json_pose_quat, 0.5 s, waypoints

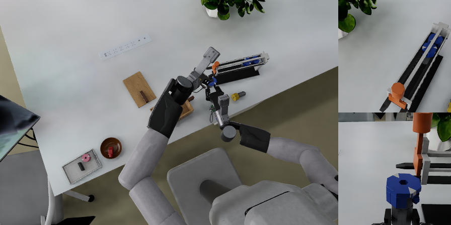R 528 -173 85, 97 -18 -18, -18 -98 0, 25. L 559 -134 218, 29 -65 -71, -91 -40 0, 47. Camera 283 172 1120, 20 -9 -98, -41 -91 0
{"right": {"position": [0.528, -0.173, 0.085], "rotation": [0.058, 0.765, -0.069, 0.638], "gripper": 0.025}, "left": {"position": [0.559, -0.134, 0.218], "rotation": [0.208, 0.774, -0.504, 0.322], "gripper": 0.047}}

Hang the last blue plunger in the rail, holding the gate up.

{"right": {"gripper": 0.012}, "left": {"position": [0.584, -0.201, 0.202], "rotation": [0.211, 0.774, -0.503, 0.323], "gripper": 0.046}}
